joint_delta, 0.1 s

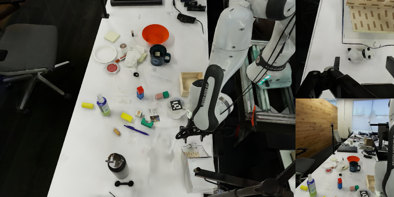R joints 14 44 33 -130 75 181 40, 323 367 50, -10 40 -91, 98 22 -1, 76. Camera 520 697 1056, 5 -47 -88, -99 -11 1

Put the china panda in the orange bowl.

R504544503533499519483500
